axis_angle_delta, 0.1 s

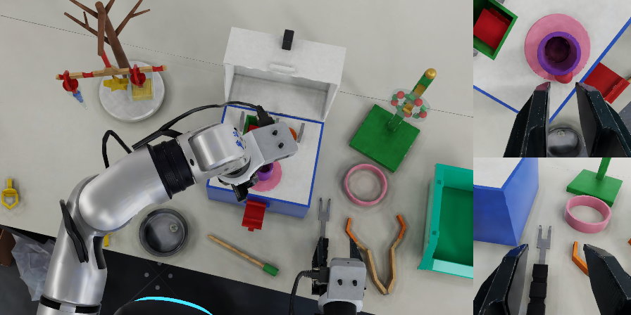R 238 -184 70, 94 10 -34, 12 -99 3, 44. L 312 -27 128, 13 -20 -97, -84 -54 0, 20. Camera 74 -52 946, 30 6 -95, 18 -98 0

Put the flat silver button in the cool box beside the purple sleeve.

right position: 2.8 -1.8 0.7; rotation: 0.01 0.96 0.28 6.6; gripper: 5.8
left position: -0.8 1.5 2.0; rotation: -0.84 -0.22 -0.49 2.0; gripper: 2.0
